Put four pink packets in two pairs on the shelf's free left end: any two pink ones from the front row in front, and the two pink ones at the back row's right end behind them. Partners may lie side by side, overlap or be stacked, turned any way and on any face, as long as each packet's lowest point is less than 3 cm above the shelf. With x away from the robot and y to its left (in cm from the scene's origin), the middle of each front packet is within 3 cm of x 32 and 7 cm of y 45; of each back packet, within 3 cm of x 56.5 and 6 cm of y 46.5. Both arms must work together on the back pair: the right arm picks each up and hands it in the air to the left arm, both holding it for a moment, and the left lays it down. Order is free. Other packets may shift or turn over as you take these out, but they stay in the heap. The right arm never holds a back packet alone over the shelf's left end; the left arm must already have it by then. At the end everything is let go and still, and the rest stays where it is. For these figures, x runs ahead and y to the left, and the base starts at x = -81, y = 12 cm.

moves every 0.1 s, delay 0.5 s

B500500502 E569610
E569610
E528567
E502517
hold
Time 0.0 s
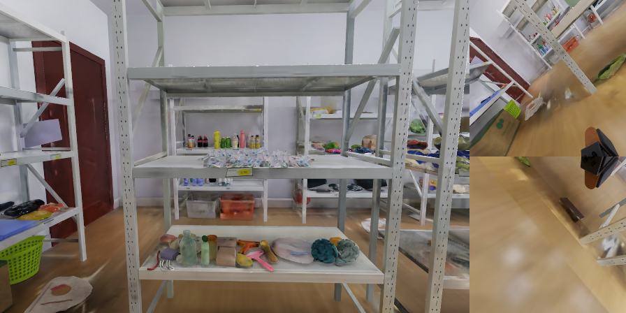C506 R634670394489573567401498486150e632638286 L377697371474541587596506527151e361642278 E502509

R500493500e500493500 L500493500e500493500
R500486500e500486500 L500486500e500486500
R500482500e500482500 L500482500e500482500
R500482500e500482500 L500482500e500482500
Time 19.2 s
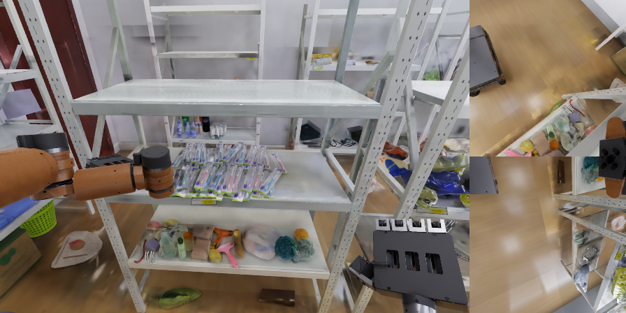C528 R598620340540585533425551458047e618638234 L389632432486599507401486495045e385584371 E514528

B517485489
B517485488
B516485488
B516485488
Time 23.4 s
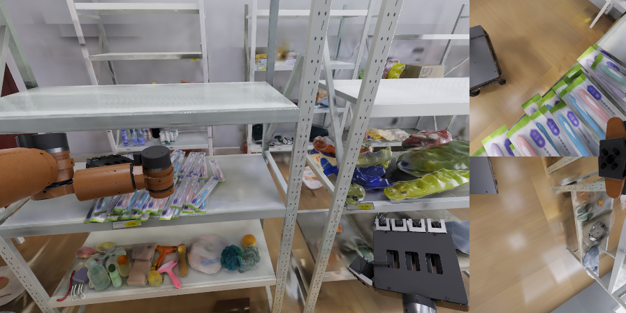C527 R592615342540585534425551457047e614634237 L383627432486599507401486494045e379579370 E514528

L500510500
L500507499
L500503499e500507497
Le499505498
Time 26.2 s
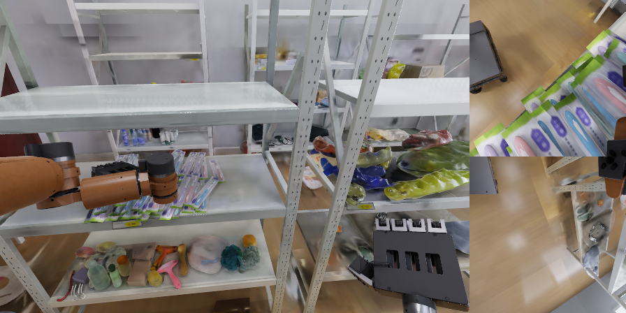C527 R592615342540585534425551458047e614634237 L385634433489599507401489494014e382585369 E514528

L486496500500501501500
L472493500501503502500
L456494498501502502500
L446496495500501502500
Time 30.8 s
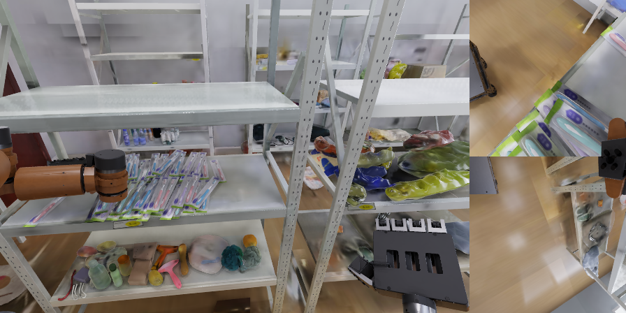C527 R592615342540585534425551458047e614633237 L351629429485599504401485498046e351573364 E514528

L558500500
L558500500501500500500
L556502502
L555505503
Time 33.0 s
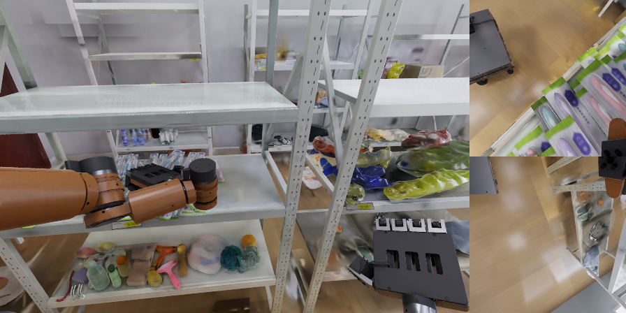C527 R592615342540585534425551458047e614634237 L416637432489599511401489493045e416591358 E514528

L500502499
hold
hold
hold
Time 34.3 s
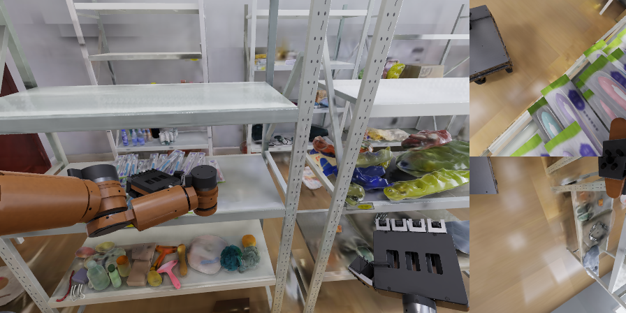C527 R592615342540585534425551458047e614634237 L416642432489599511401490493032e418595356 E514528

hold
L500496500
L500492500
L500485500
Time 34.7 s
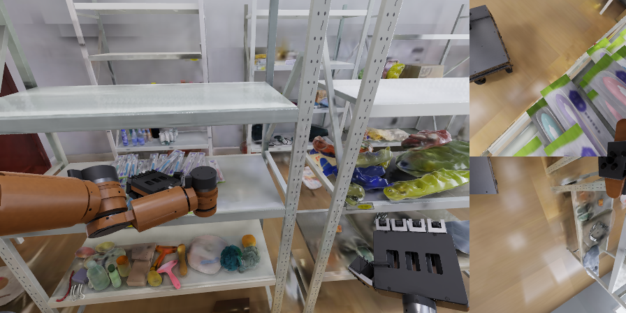C527 R592615342540585534425551458047e614634237 L415643432489599511401490493014e418595355 E514528

L500480501
L500481502e493501503
L500484501e495502501
L499493499
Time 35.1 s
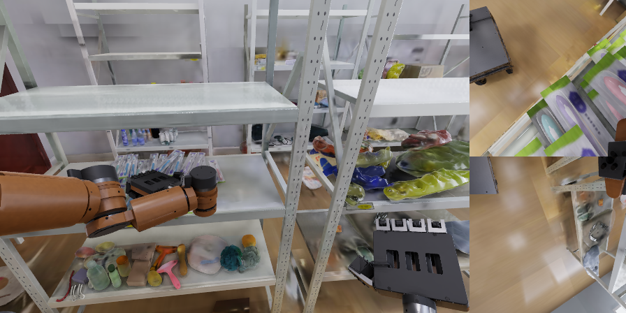C527 R592615342540585534425551458047e614634237 L415643431489599510401489493014e417595356 E514528

L500497500
hold
hold
hold
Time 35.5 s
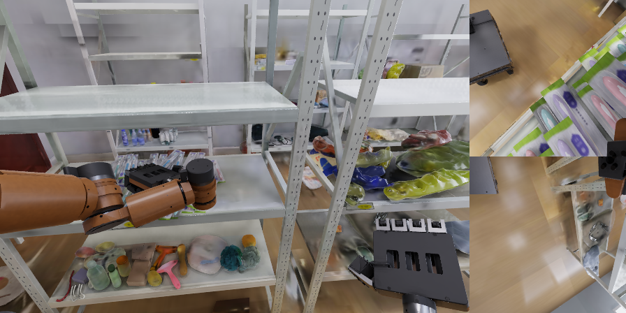C527 R592615342540585534425551458047e614633237 L415635431489599510401489493014e414594358 E514528

L488495506500501501500
L476490511499502502500
L462490510499502502500
L452492508499502502500
L446496502
L444498496
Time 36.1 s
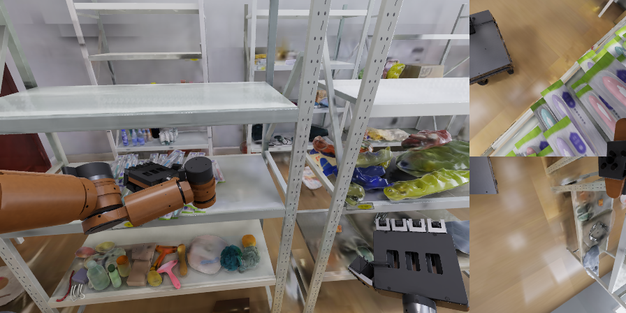C527 R592615342540585534425551458047e614634237 L414634432489599510401489494014e412594359 E514528

L444499494e442503498
L444500494e444500495
L443501493
L443500493
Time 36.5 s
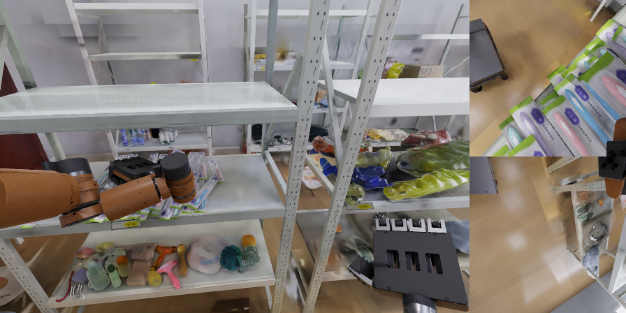C527 R592615342540585534425551458047e614633237 L397630435487599509401487497014e393595364 E514528

L443500493
L443500493
L443500493
L443500493
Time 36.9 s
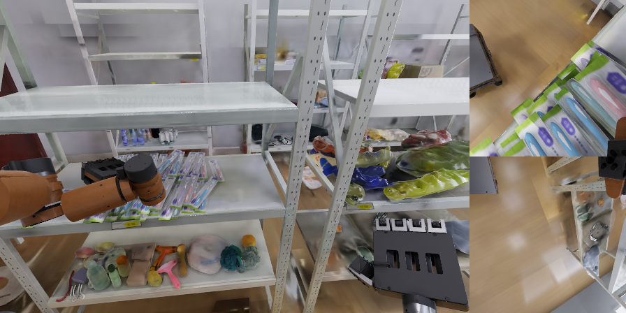C527 R592615342540585534425551458047e614633237 L374631433487599509401487497013e369593364 E514528

L446502492
L448504491499500501500
L456511489499501499500e483462492
L462517488499502499500
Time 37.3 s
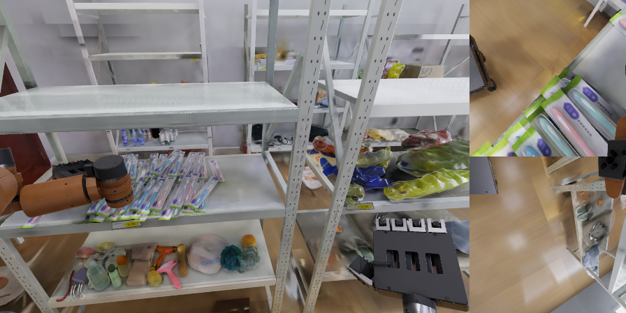C527 R592615342540585534425551458047e614633237 L350631430487599509401487497013e347584360 E514528

L471522488499503499500
L477526487499503498500
L485523491
L492518495
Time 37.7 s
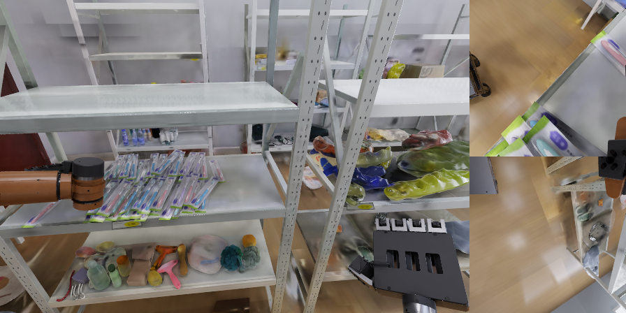C527 R592615342540585534425551458047e614633237 L328634427488599509401488498013e335569356 E514528

L498513498
L500509499
L500503500500500499511
L500499500500500499511
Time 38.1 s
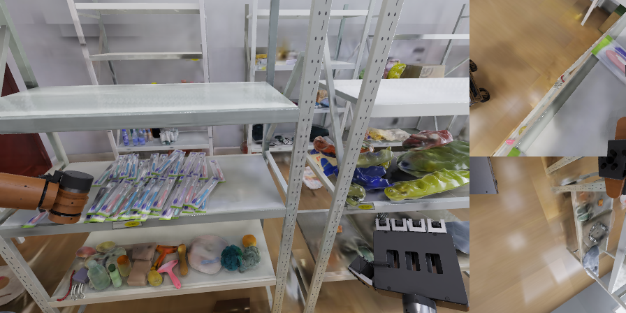C527 R592615342540585534425551457047e614633237 L317644422492599509400491502013e331562354 E514528

L500495500500500500511
L500494500500500500507
L500496500
hold
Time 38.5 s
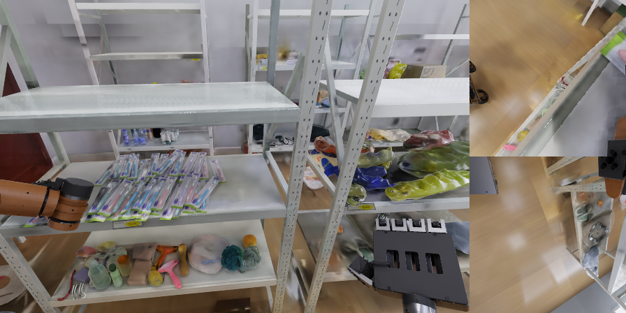C527 R592615342540585534425551458047e614633237 L316649421492599509400492502017e331566354 E514528

hold
hold
L501490500500500500507
L501481500500500500507
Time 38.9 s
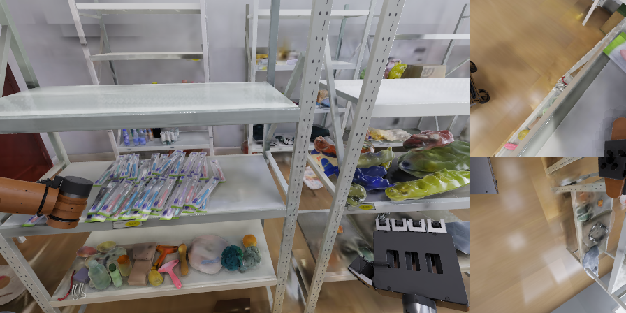C527 R592615342540585534425551458047e614633237 L316647421492599509400492502032e331564354 E514528

L510472503500500501509
L520466504499499502507
L537470506498499503500
L549476508498499504500
L556486506499498501500
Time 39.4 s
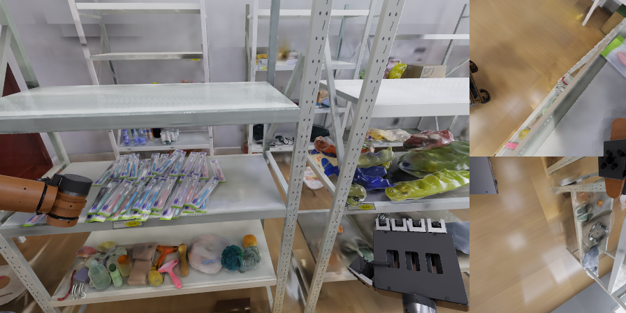C527 R592615342540585534425551458047e614633237 L316644421492599509400492502037e331562354 E514528

L557493504500499499500
L559497502e537535515
L560500501
L560500501500499499500
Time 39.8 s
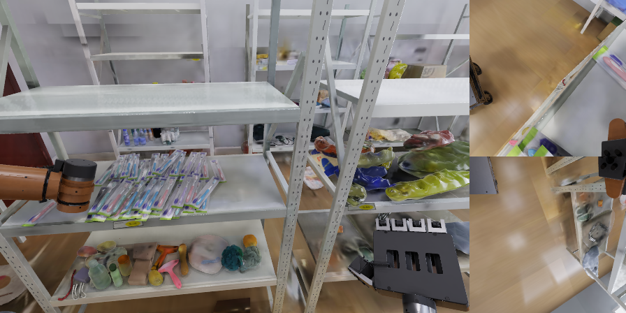C527 R592615342540585534425551458047e614633237 L327632422486599505401486501045e334562356 E514528

L559500500
L547500500
L535500500
L518500500
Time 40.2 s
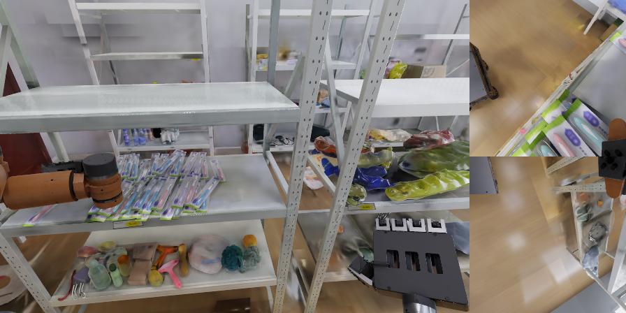C527 R592615342540585534425551458047e614633237 L351629423485599504401485499045e346578361 E514528

L505500500
hold
hold
L496506504501500502500
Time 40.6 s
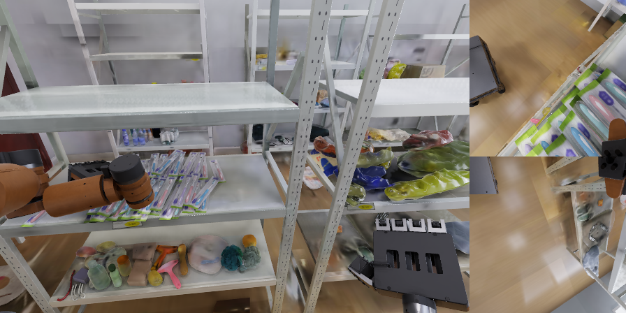C527 R593615342540585534425551458047e614633237 L373629424486599504401486498045e364589365 E514528

L493513508502500504500
L491519510501499505500
L490522512501499505500
L492522508501500504500
L495521504
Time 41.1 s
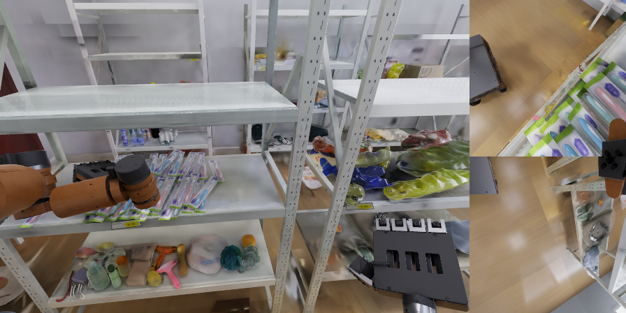C527 R592615342540585534425551458047e614633237 L375629424485599504401485498045e367590365 E514528

L497516502
L499512500e504515491
L500508500e504514492
L500507498
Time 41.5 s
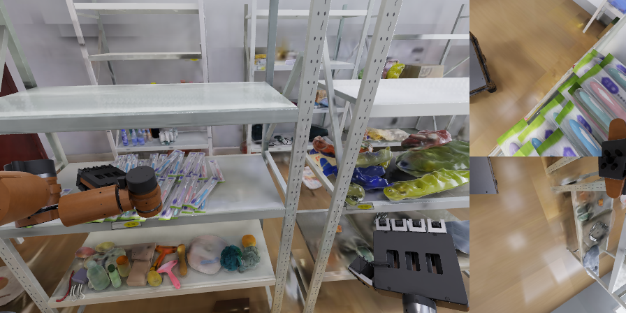C527 R592615342540585534425551458047e614633237 L372637429479597507402479497045e369596363 E514528

L500504499
hold
hold
hold
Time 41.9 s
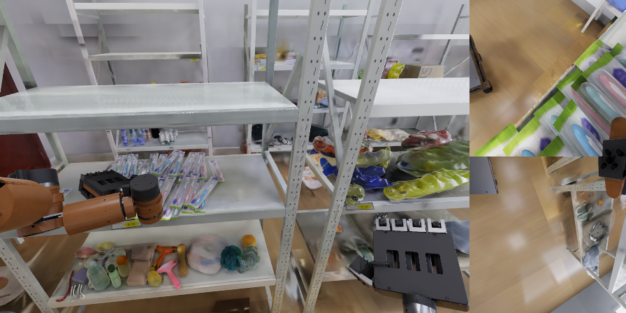C527 R592615342540585534425551458047e614633237 L371643430478597507403478497045e370601360 E514528

L499500500500500501493
L499500500500500501493
L499501499500500500492
L498502499500500500495
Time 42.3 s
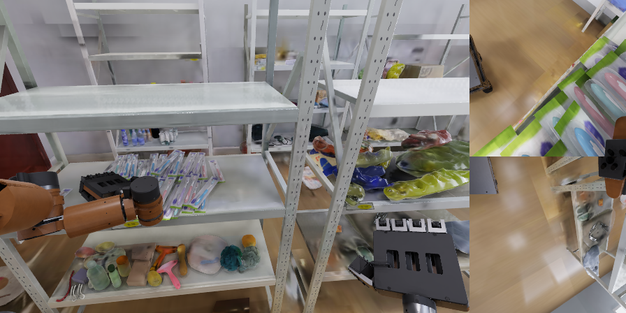C527 R592615342540585534425551458047e614634237 L371644430478597507403478497045e371602359 E514528

L497503500500500500491
L497504500499500500495e499508494
L498503499499500500487e500509494
L499503498500499500491
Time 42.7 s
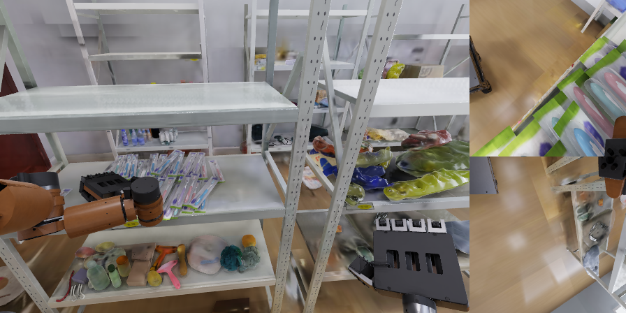C527 R592615342540585534425551458047e614634237 L370644430477597507403477497036e371602359 E514528

hold
hold
L500495500
L500491500
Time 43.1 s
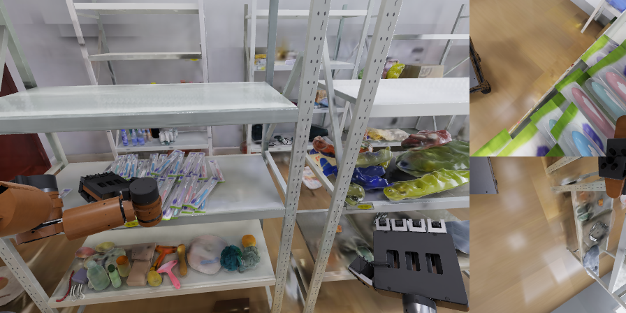C527 R592615342540585534425551458047e614633237 L369645430477597507403477497018e370604358 E514528

L500484501
L500479501
L500480501e494497501
L500483500e495499500
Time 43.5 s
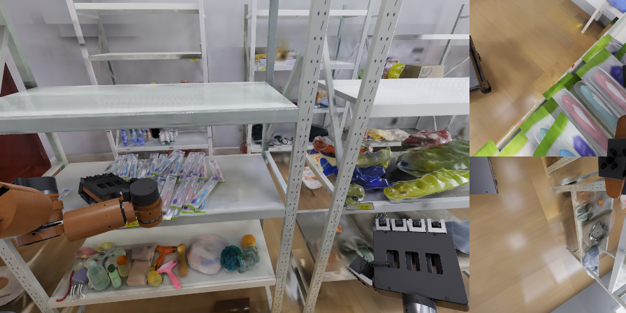C527 R592615342540585534425551458047e614633237 L369646429477597507403477497013e371605357 E514528

L500491499
L500497501
hold
hold
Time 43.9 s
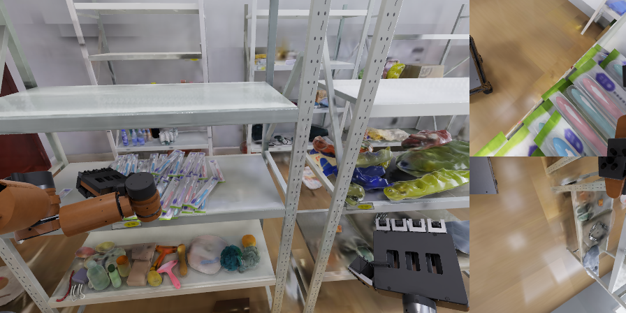C527 R592615342540585534425551458047e614633237 L369639429477597506403477497013e369602359 E514528

hold
L500502497500500497511
L500504495500500495511
L499505493501499495518
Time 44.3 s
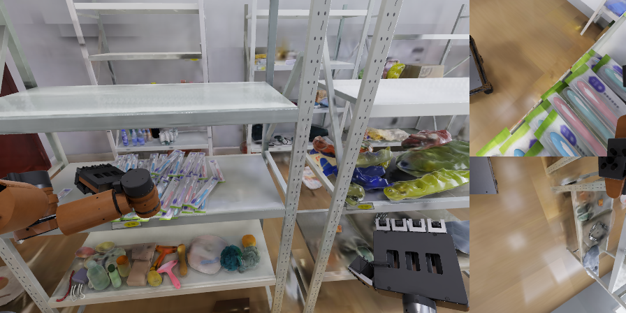C527 R592615342540585534425551458047e614633237 L369635429477597507403477497013e368602359 E514528

L500507492501498494514
L500509494500499495510
L499511496500500497505
L499511498e501511492
L499511500e504512492
L499509499
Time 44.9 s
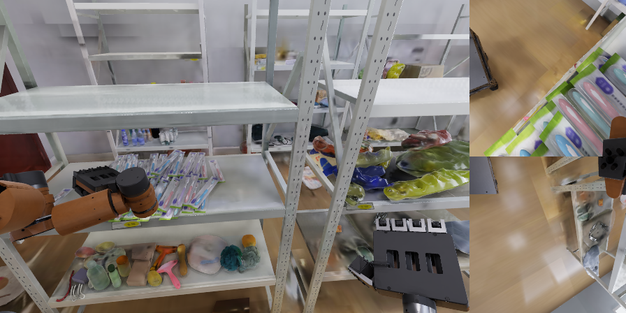C527 R592615342540585534425551458047e614633237 L369637427484598507401484495037e366602358 E514528

L500505499
L500503500
hold
hold
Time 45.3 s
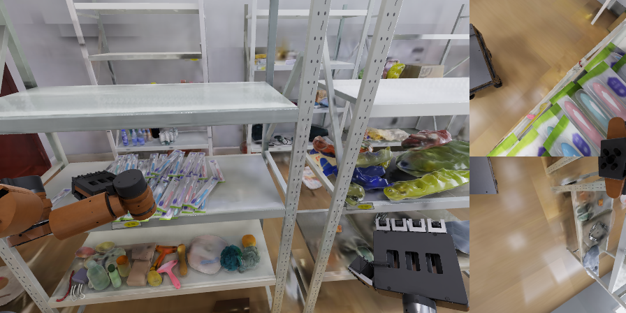C527 R592615342540585534425551458047e614633237 L369642426488599508401488495045e365604357 E514528

hold
hold
L500499499500499502510
L499497499500498504510
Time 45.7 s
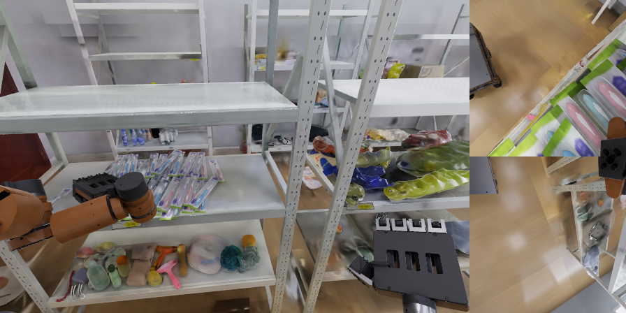C527 R592615342540585534425551458047e614633237 L369644426488599507401488495045e366606355 E514528

L499498500500499504500
L499500500500500504500
L497500500
L496499500e500506495
L495499499e498507494
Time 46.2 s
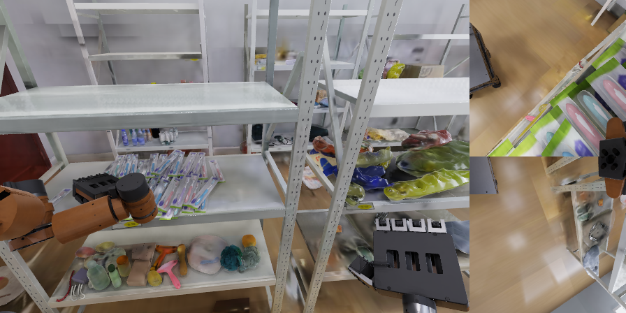C527 R592615342540585534425551458047e614633237 L369644426486599507401486494053e366606355 E514528

L494500498
L493499499500500499500
L493499500
L495499500
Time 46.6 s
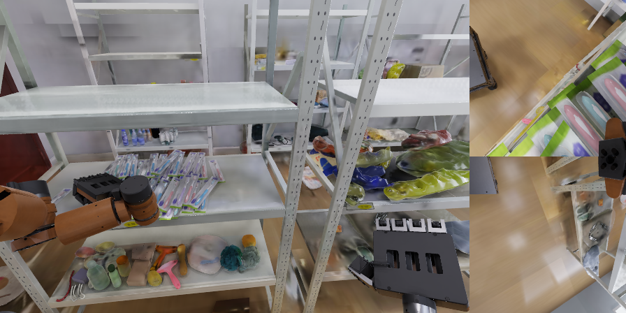C527 R592615342540585534425551458047e614633237 L368643426482598507402482494055e367607355 E514528

L497499499500499499500
hold
Le501504497
Le502505497
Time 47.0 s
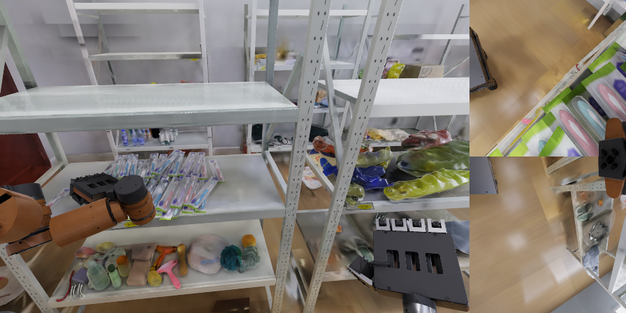C527 R592615342540585534425551458047e614633237 L366643426483598507402484494054e365608354 E514528

hold
hold
hold
hold
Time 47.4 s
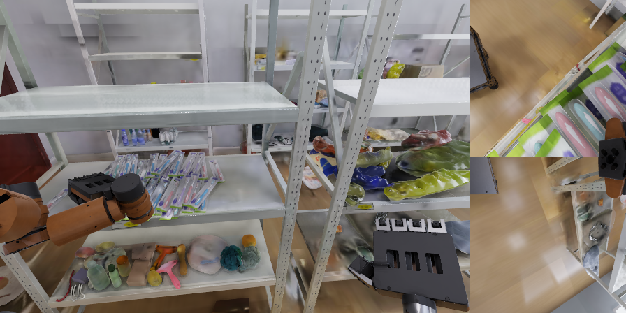C527 R592615342540585534425551458047e614633237 L365643426485599507401485494054e364607354 E514528

hold
hold
hold
L501501501500501502500
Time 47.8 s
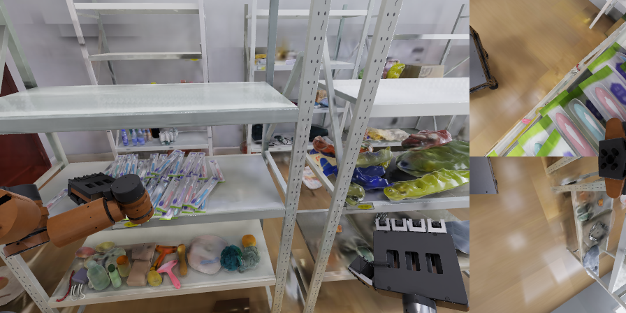C527 R592615342540585534425551458047e614633237 L365643425484598507401485493054e364608353 E514528

L501502502499501504500
L497501500499500503491
L494500500500500501491
L492500500500500500491
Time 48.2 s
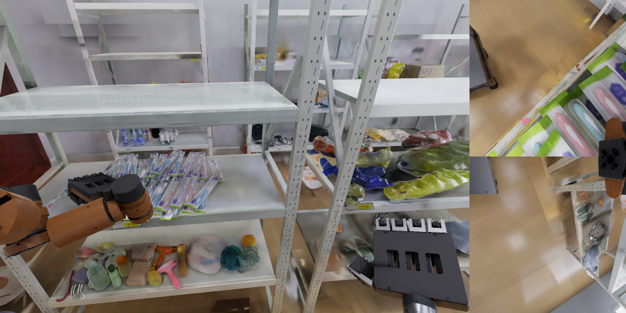C527 R592615342540585534425551458047e614633237 L365643425484598507401485493054e364609353 E514528

L491501499500500500491
L491500499500500500493e494503495
L492500500500500500493e494503495
L495501500
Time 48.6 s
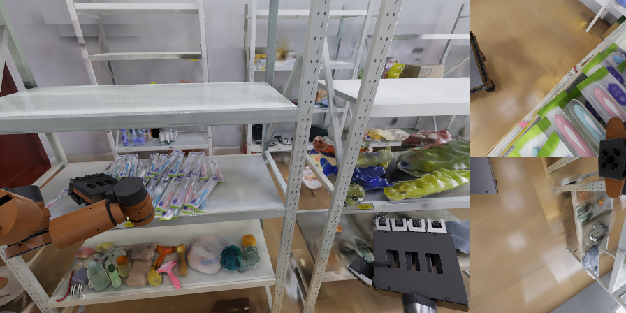C527 R592615342540585534425551458047e614633237 L364644426481598507402481494045e365609353 E514528

hold
hold
hold
L501498499
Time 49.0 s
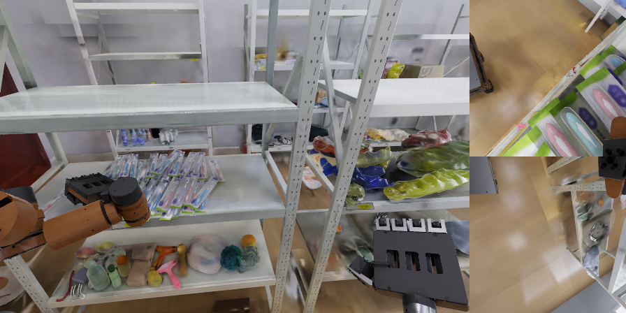C527 R592615342540585534425551458047e614633237 L360644426481598507402481494028e362609352 E514528

L502496499
L503497500501500500510
L505498501501500500510
L506499500500500500513
L506500500500500500510
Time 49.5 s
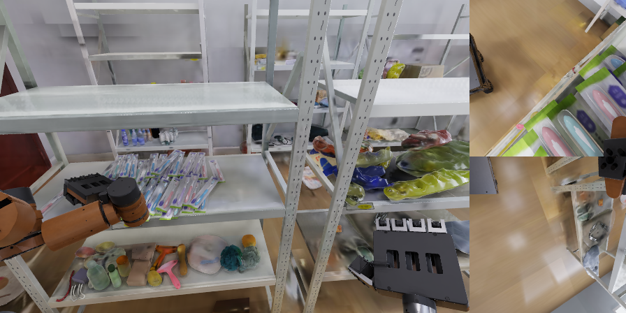C527 R592615342540585534425551458047e614633237 L360644425481598507402481494028e361609351 E514528

L504501500
L502502500
L500503500e504506496
L500503500e504507495
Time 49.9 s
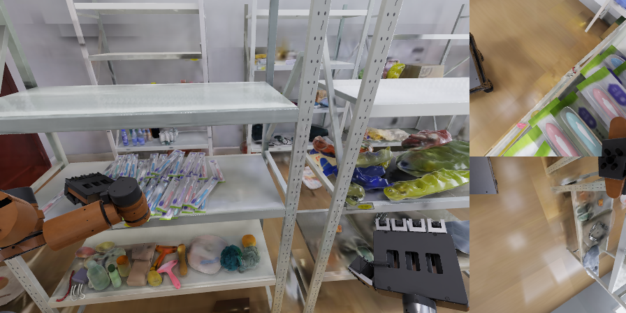C527 R592615342540585534425551458047e614633237 L361643425481598507402481494042e362610351 E514528

L500504500
L499503500
hold
hold
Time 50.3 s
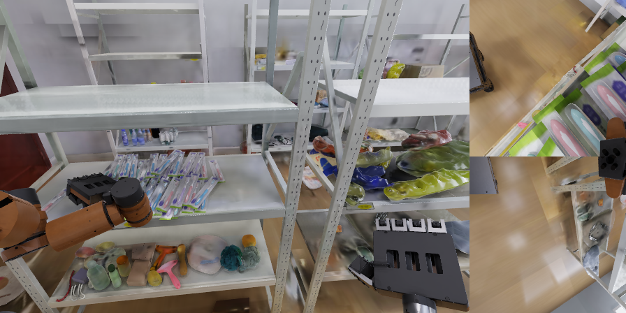C527 R592615342540585534425551458047e614633237 L363644426480598507402481494049e364610351 E514528

hold
hold
L500501500499499503500
L501503500499499506500
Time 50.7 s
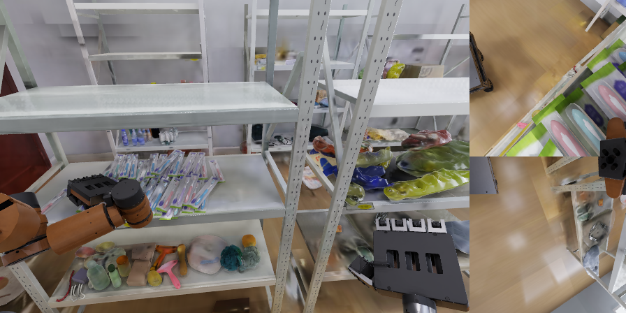C527 R592615342540585534425551458047e614633237 L362645426481598507402481494048e364612350 E514528

L498502500500500504491
L494501500500500501491
L491500499500500500491
L491499499500500500492
L495499500
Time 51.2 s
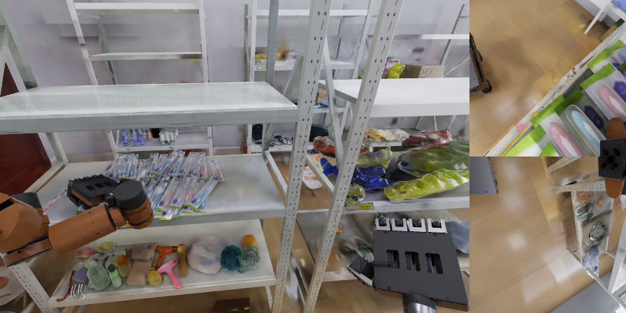C527 R592615342540585534425551458047e614633237 L362645426477597507403478493048e365613350 E514528

L498500500
hold
hold
hold
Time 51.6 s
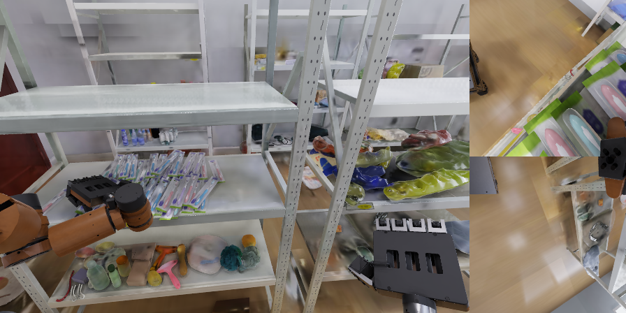C527 R592615342540585534425551458047e614633237 L360646425475597507403476493032e365613349 E514528

hold
L502500500500500500492
L503500500500500499492
L503500500500500498489
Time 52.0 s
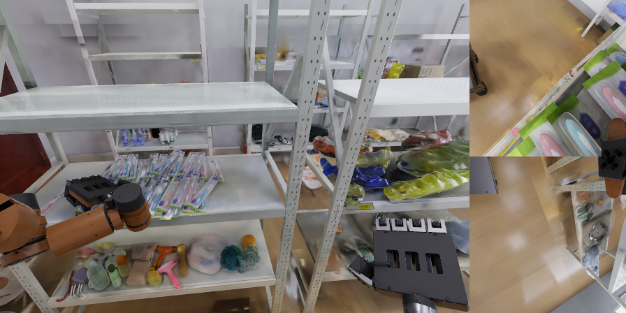C527 R592615342540585534425551458047e614633237 L359646425475597507403476493030e364613349 E514528

L503499500500500498493
L503499500500500498487
L503500501
L502500501
